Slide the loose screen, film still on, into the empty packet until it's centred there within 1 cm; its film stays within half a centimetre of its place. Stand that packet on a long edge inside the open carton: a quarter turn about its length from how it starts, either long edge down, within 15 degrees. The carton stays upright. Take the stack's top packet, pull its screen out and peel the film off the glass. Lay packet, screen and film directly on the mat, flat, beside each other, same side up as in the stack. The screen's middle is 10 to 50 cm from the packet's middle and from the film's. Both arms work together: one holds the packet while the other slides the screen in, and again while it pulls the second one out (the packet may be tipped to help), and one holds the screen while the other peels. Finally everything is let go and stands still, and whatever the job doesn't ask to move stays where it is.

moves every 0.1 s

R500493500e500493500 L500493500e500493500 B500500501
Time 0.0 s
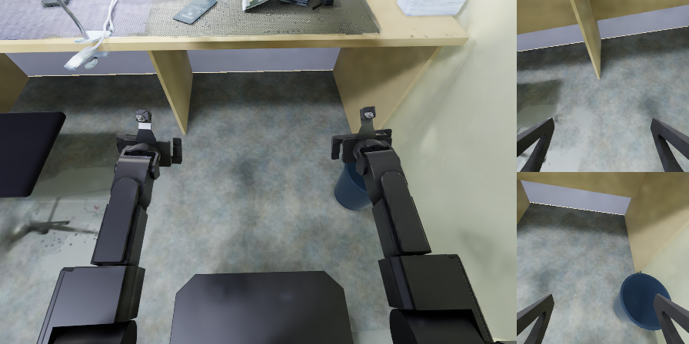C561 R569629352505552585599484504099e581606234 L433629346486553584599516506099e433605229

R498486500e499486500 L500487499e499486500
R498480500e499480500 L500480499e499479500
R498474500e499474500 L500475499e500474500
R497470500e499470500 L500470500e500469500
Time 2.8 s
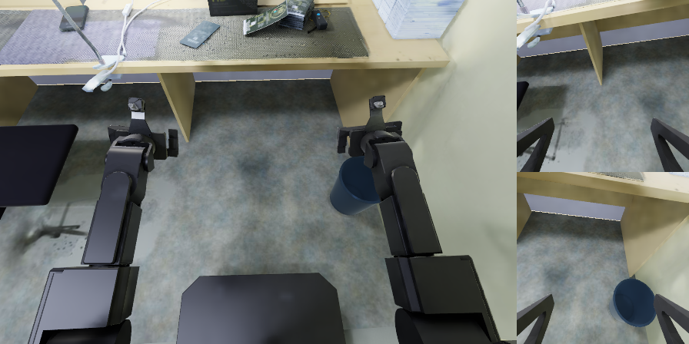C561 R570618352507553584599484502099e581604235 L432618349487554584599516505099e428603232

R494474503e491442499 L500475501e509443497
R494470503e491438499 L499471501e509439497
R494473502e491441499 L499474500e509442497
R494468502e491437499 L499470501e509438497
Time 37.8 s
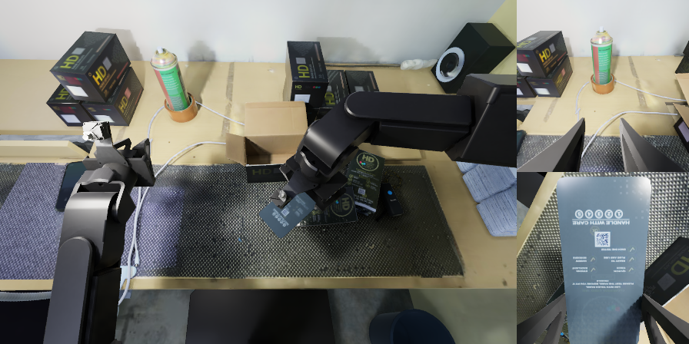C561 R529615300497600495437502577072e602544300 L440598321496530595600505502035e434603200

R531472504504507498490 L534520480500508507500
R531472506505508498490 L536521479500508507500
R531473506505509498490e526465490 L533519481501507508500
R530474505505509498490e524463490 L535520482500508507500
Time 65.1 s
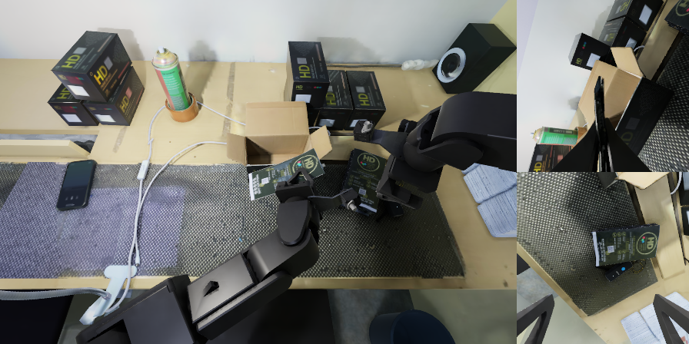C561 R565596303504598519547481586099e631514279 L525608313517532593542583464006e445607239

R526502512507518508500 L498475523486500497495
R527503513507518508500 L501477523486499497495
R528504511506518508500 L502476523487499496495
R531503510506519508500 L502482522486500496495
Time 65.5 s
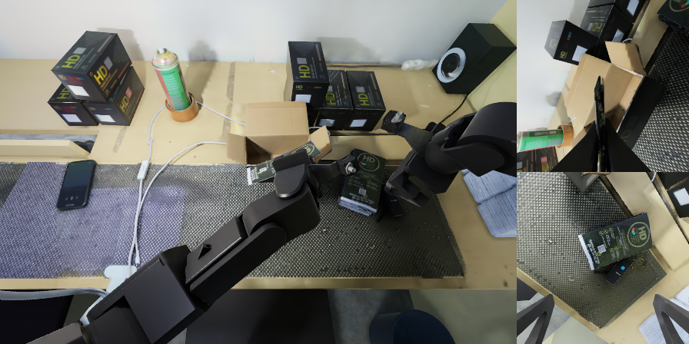C561 R573598305497596526567482572099e638515268 L524605320518554582542571444006e448605248

R531503511506519508500 L500484523486500497495
R531504511506519507500 L500487523485500498495
R531503512506518507500 L502489524485499498495
R531503511506518507500 L501496524484499499495
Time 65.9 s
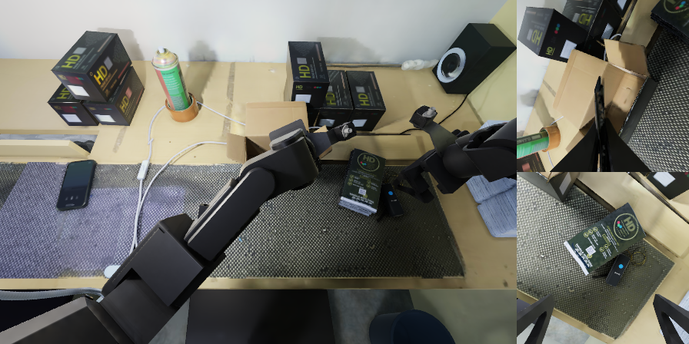C561 R582601308492594533583488554099e642516259 L523603327521571567543555428006e452602257

R533503512506519506500 L501500523483500499495
R532503510506518507500 L500501523483500500495
R533503511507518507500e507501477 L500501523483499500495
R536502511506519506500 L502501522483499499495e503480535
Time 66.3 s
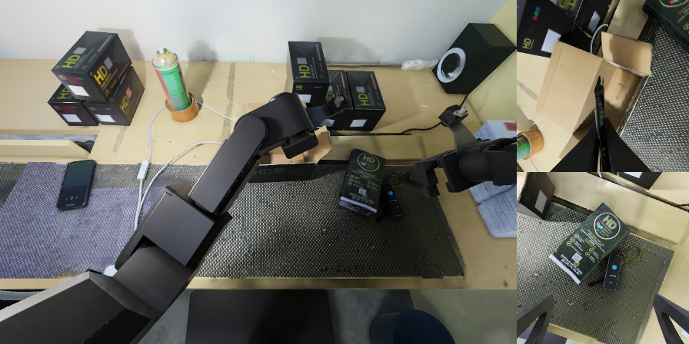C561 R590604310489591540594497534099e644516253 L523604334524585546543534416006e455597267

R533502510505517505500 L502502520484500499495e498477536
R525498511505512503500 L497502517491501503495
R517496507503506500500 L495507514490500502495
R511495506502503499500 L498508510487500501495
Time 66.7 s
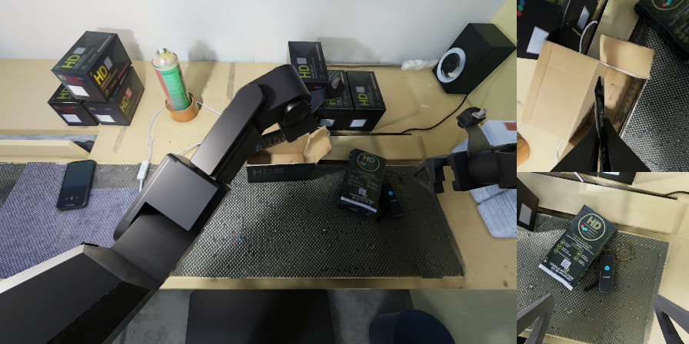C561 R596606311489589544597501523099e645516250 L524606338526592530542517411006e454591276

R509494507502502499500 L498504515489499501495e486472533
R509494507503502499500 L494498515497500504495
R509494507503503499500 L495503508495500503495
R509494506502502499500 L500507502492501501494e494484516
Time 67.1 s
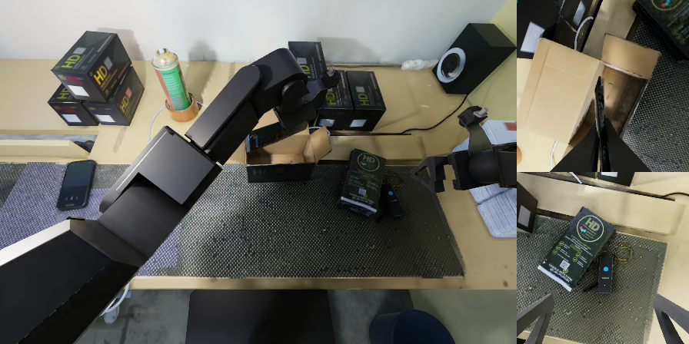C561 R596606312490589545598500522099e645516250 L524606341526594520541508409006e450584285

R507495504 L498504508493501502495e493478521
R505497502 L493500514495500503495
R502498502 L497502511493500501495
L500504504495500501494e498487511
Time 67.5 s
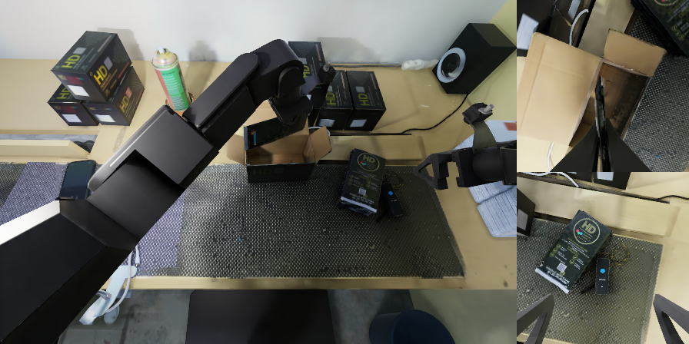C561 R598605312491589546598499521099e645516249 L522607345526596512541500409006e449578290

L501501503e498489508
L500497502
L499498502
L499498501
L500498501
L500498501
hold
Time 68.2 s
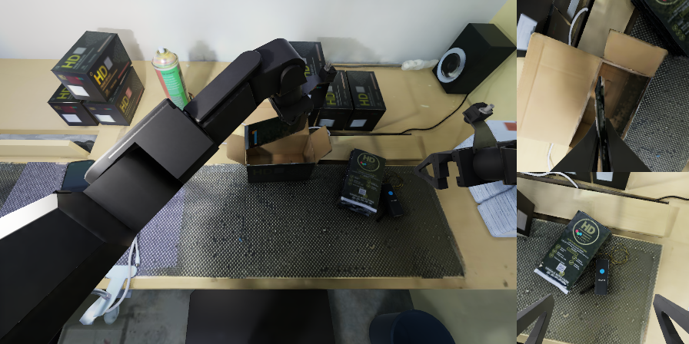C561 R598605313491589546598499521099e645516249 L522607345524596511541501409006e448576292

hold
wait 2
L501504500
L501508499
L500512499499501500495e493491506
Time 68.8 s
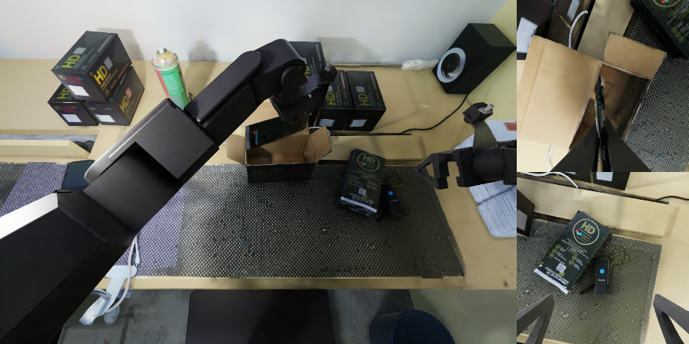C561 R598605313491589546598499521099e645516249 L524608345527596511540500408006e448575293

L500515498e492488508
L494515502500500503495
L497513502
L500513499
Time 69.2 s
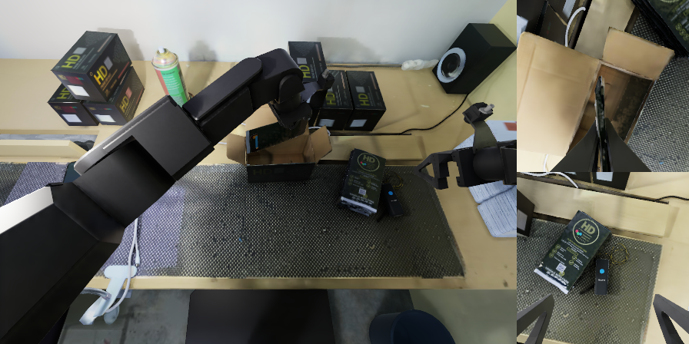C561 R598605313491589546598499521099e645516249 L523612345526596511540499408006e446572294

L500513498e497492505
L500512498e496490507
L495511501501501503495
L496507504
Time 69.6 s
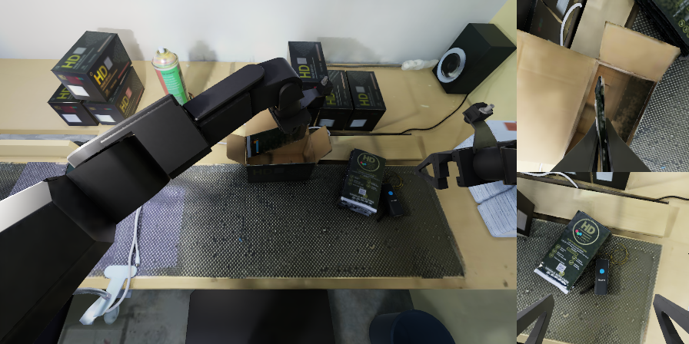C561 R598605313491589546598499521099e645516249 L524616345526596510540499408006e445570296

L498509501
L498508500
L499506499e499494504
L499504499e499493504
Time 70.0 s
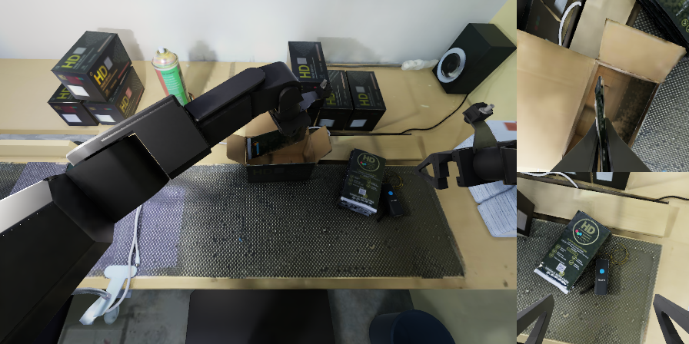C561 R598605313491589546598499521099e645516249 L524618344526596510539499408006e445570296

L497502501
L498500503
L500500502
hold
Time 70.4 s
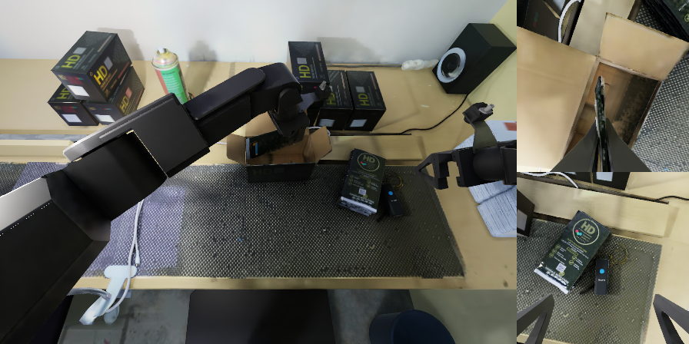C561 R598605313491589546598499521099e645516249 L523619344525596510539499408006e444569297

hold
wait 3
L500506500500503500495
L500513500501506501495
L499517501501507502495
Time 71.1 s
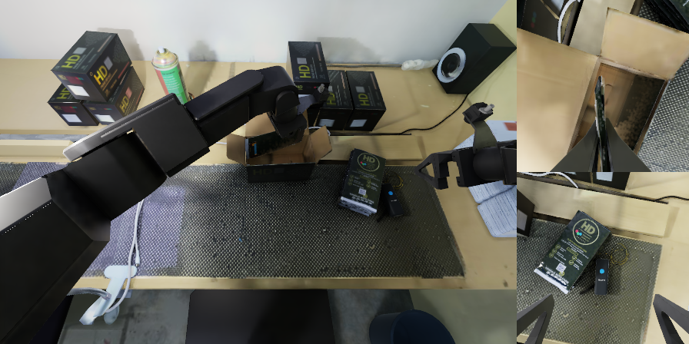C561 R598605313491589546598499521099e645516249 L523622345526596510535500406006e445568297

L501518500501507502495
L502516501501507502495
L503515500501508501495
L502514501502509501495
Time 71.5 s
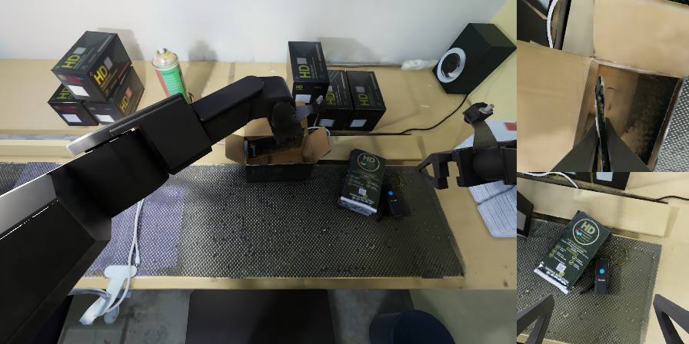C561 R598605313491589546598499521099e645516249 L523628346527596510525503403006e446567298

L502513500502509502495
L502513500501508502495
L502513500501507502495
L501513501501506502495
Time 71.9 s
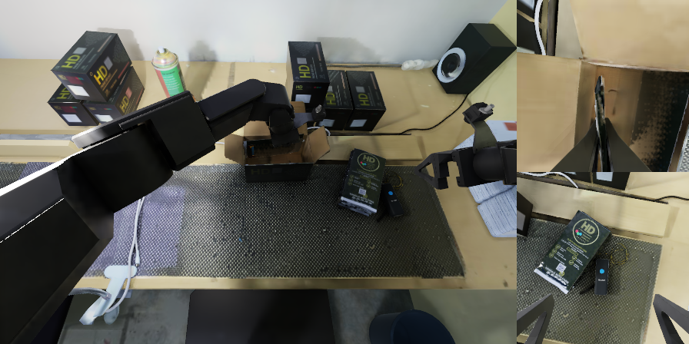C561 R598605313491589546598499521099e645516249 L523633346527596509515505401006e449565299

L502511500501505501495
L502507499501503501495
L503505499500503501495
L503506499500504501495
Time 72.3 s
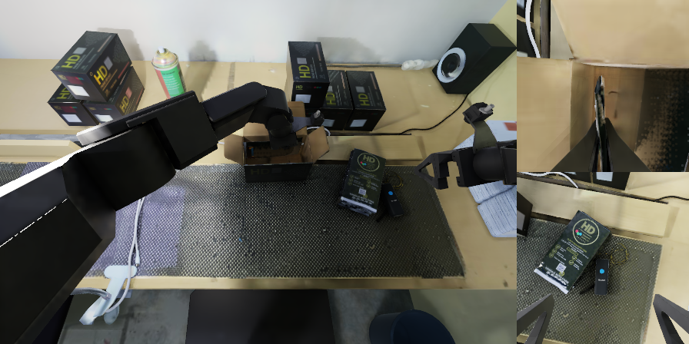C561 R598605313491588546598499521099e645516249 L523636347527596509511506401006e450565300

L503506500501503501495
L503506499
L503507498
L503506497
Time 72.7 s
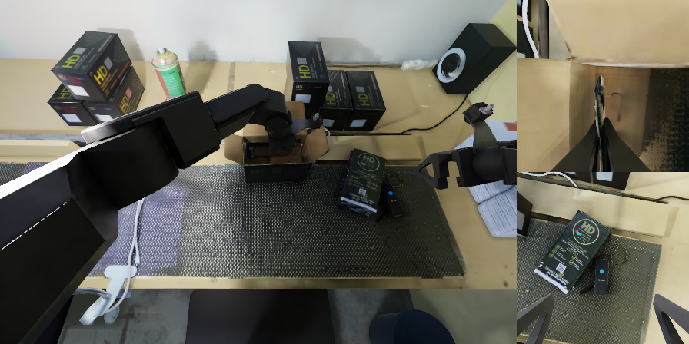C561 R598605313491588546598499521099e645516249 L522639348526596510510507401006e452564300

L503503496
L504502496
L504502496
L504502496
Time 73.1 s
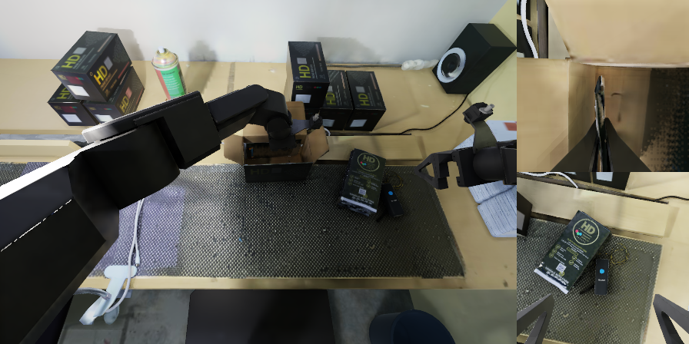C561 R598605313491588546598499521099e645516249 L522639348526596510510507401006e452564300

L504501496
L503500497
L502500497
L501500498
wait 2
L501500500500500500514
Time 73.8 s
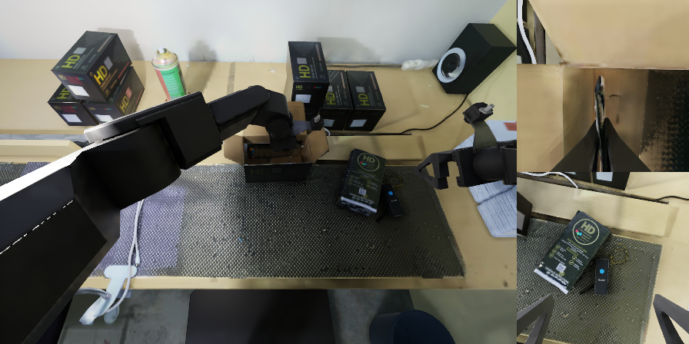C561 R598605313491588546598499521099e645516249 L523639347526596509509507401006e453564300

hold
L501500500499500500505
L500501500499500500495
L498492502496500500500
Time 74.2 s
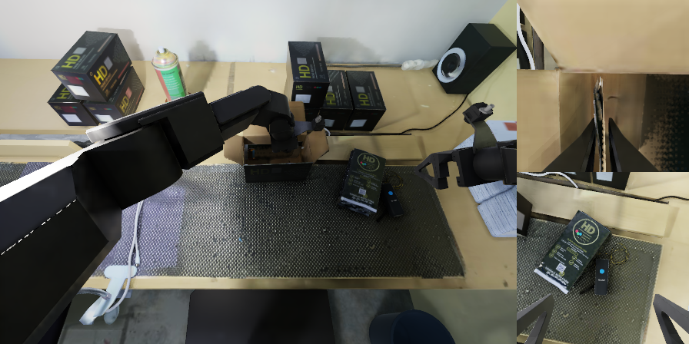C561 R598605313491588546598499521099e645516249 L524640346526596507508505400012e454564301

L498482504493500500500
L499474512493499499500
L501470516493498498500
L500474513495498499500
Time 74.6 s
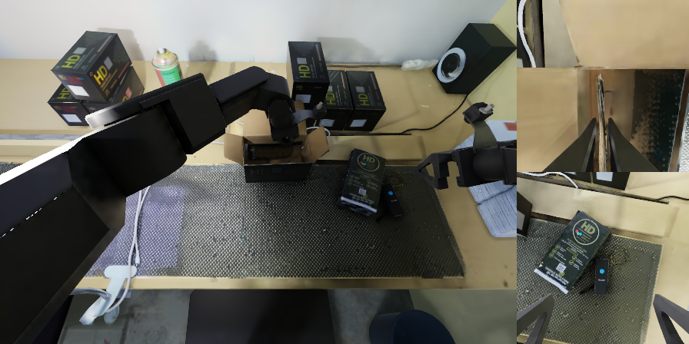C561 R598605313491588546598499521099e645516249 L523632348526596497507495400012e455559303

L499478509498498500500
L500471504
L501462504
L501463506502500497500
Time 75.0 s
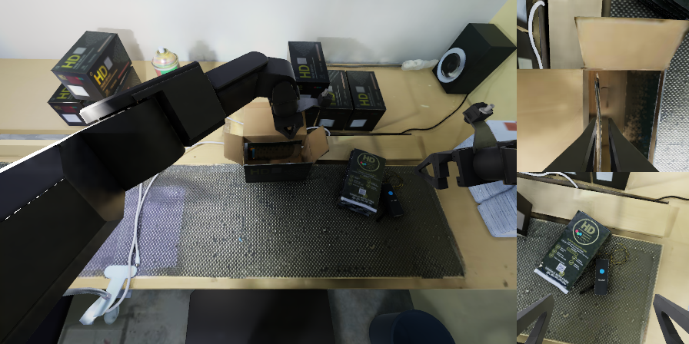C561 R598605313491588546598499521099e645516249 L524622348525597494507492401012e453558304

L498469504502494496500
L497475497501489495500
L498483490502487494500
L500493484501485494500
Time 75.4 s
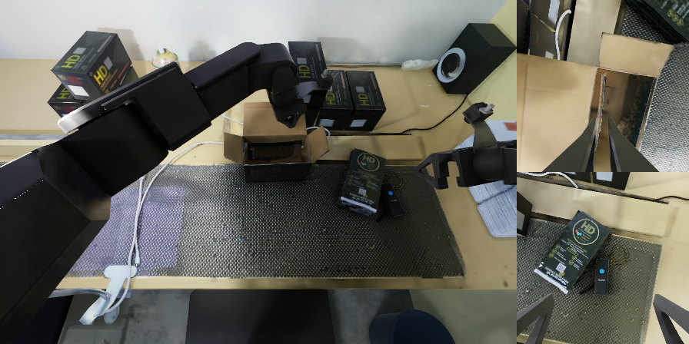C561 R598605313491588546598499521099e645516249 L523614348529596502525494403012e446561302

L501495482501485493500
L500493484502484493500e478516486
L497492486503484494500e479512487
L496493485503486496500
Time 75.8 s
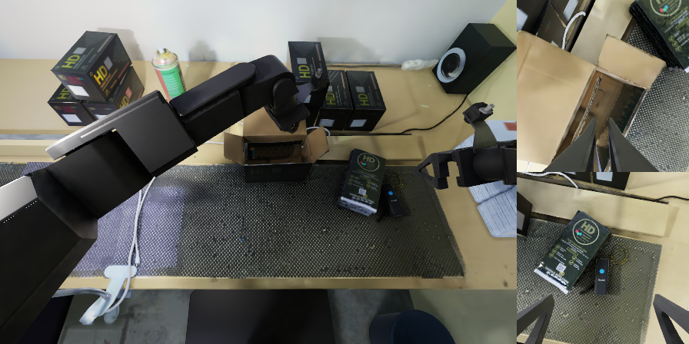C561 R598605313491588546598499521099e645516249 L523613343534593513549494413012e440568296

L500495482502485495500
L501496481501484494500
L498493485502484494500
L497492487502484494500e492512487
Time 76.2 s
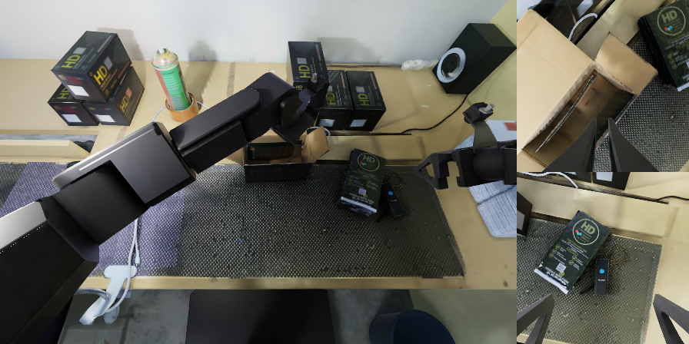C561 R598605313491588546598499521099e645516249 L524612337535591523569492428012e438577289

L497493486501484494500e494511488
L496494486502485496500
L498497483502484495500
L501497481501484494500
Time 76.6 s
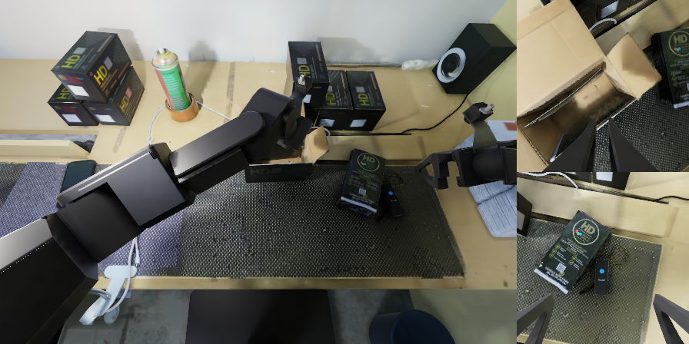C561 R598605313491588546598499521099e645516250 L521611334532588535585490448012e438582284

R490510502499507500500 L503494480501485494500
R480519505499514501500 L503492480501485494500e506510490
R458526506498511503500 L496492476501485493500e500508490
R452524508499510503500 L490493473503486495500
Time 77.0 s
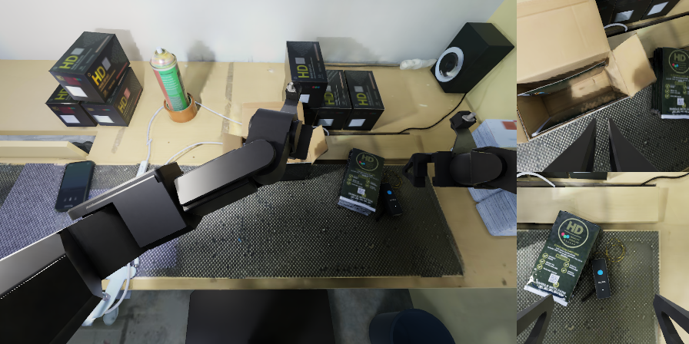C561 R595612314504589545600497498099e641523260 L519608327528584546594484471012e440587279

R458521508499510503500 L484495467501487495506
R462521507498510503500 L479498465500488496506
R473514507499508503500 L481497475501491497505
R476513508500507502500 L480498475500493497507e485500495
